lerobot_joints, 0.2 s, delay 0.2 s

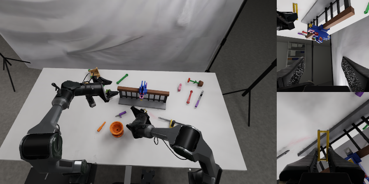R joints 47 121 -72 -65 51 -25, 331 6 78, 74 -12 -66, 52 73 45, 21. L joints 8 87 -61 -65 56 -85, 367 176 270, 49 -71 -51, 83 56 1, 74. Camera -98 10 910, 57 4 -82, 6 -100 0
{"right_j1.pos": 46.5, "right_j2.pos": 121.0, "right_j3.pos": -71.7, "right_j4.pos": -65.3, "right_j5.pos": 51.4, "right_j6.pos": -24.7, "right_grip.pos": 21, "left_j1.pos": 7.6, "left_j2.pos": 87.0, "left_j3.pos": -61.5, "left_j4.pos": -64.7, "left_j5.pos": 55.9, "left_j6.pos": -85.5, "left_grip.pos": 74}

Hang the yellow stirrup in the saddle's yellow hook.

{"right_j1.pos": 48.1, "right_j2.pos": 121.9, "right_j3.pos": -73.3, "right_j4.pos": -77.0, "right_j5.pos": 55.4, "right_j6.pos": -51.5, "right_grip.pos": 8, "left_j1.pos": 7.6, "left_j2.pos": 87.0, "left_j3.pos": -61.5, "left_j4.pos": -64.7, "left_j5.pos": 55.9, "left_j6.pos": -85.5, "left_grip.pos": 74}
